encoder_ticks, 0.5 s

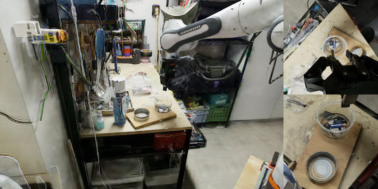R joints -6 7 -2 -104 2 113 -20, 599 -83 174, 1 1 -100, -17 98 1, 43. Camera 85 634 561, 63 -64 -44, -71 -71 1
1977,2132,2021,861,2071,3338,1822,43

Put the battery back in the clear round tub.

1978,2131,2020,876,2060,3311,1826,60
